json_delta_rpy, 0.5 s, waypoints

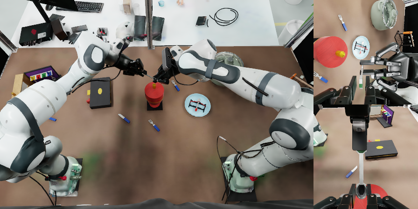R 417 -29 359, 0 70 -71, 100 0 0, 22. L 418 36 415, -2 -72 -69, 0 -69 72, 20. Camera -150 -28 1208, 44 -1 -90, -1 -100 0

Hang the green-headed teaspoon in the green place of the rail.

{"right": {"position": {"x": -0.1, "y": 0.0, "z": 0.0}, "grip": 0.01}, "left": {"position": {"x": 1.5, "y": 1.6, "z": 1.0}, "rotation": {"roll": 0.1, "pitch": 0.2, "yaw": 0.0}, "grip": 0.19}}
